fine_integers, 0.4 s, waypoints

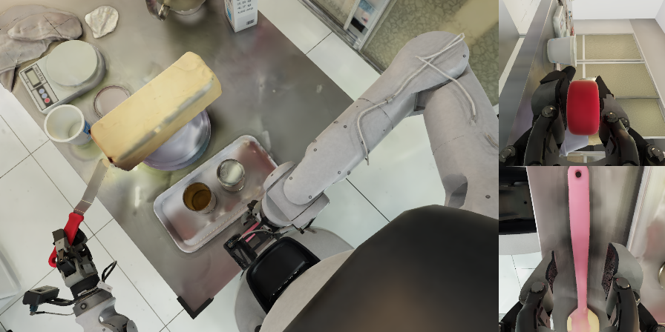R 226 -27 32, 0 34 -94, 100 -1 0, 50. L 506 307 105, 98 -21 0, 0 1 100, 18. Camera 229 -2 796, 16 -15 -98, -68 -74 0
22552,-2663,3197,-20472,-20213,-3585,4991,50621,30706,10451,12966,10568,10503,1796

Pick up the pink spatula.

22505,-2574,866,-20432,-20225,-3570,5042,50633,30716,10465,12983,10555,10496,0
